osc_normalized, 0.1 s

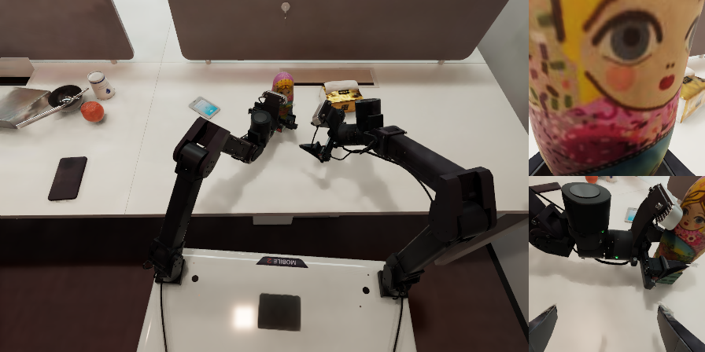R 374 -64 171, 33 81 -49, 93 -37 1, 87. L 552 21 103, 93 -35 -10, -35 -94 -1, 73. Camera -187 45 866, 51 2 -86, 6 -100 1

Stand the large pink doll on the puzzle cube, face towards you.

[0.000, 0.000, 0.000, 0.000, 0.000, 0.000, -1.00, 0.001, 0.000, -0.004, 0.000, 0.000, 0.000, -0.34]
